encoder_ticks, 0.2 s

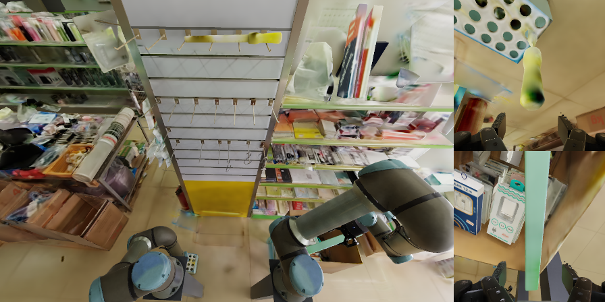R joints 14 -53 117 -126 -91 -182, 221 -620 1027, -14 45 -88, -95 -30 0, 70. L joints 114 53 48 -56 85 -185, 205 538 342, 60 36 -71, -51 86 0, 66. Camera -85 6 2110, 67 1 -74, 3 -100 0
2211,1448,3374,613,1010,-25,70,3342,2648,2597,1412,3020,-52,66

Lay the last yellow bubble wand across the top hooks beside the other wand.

2211,1448,3374,613,1010,-25,70,3333,2752,2408,1486,3010,-55,66
